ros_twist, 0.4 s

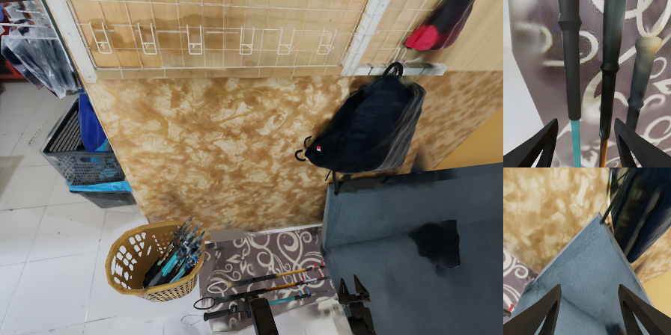R 569 -127 580, 98 18 0, 10 -55 83, 60. L 468 261 248, 18 12 -98, 92 33 21, 58. Base. Camera 211 367 1624, 64 1 -77, 14 -98 11

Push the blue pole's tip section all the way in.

right_twist: {linear: {x: 0.002, y: 0.000, z: -0.004}, angular: {x: -0.01, y: 0.00, z: 0.00}}
right_gripper: {position: 0.060}
left_twist: {linear: {x: -0.019, y: -0.020, z: -0.051}, angular: {x: -0.06, y: 0.12, z: -0.01}}
left_gripper: {position: 0.060}
cmd_vel: {linear: {x: 0.000, y: 0.000}, angular: {z: 0.000}}
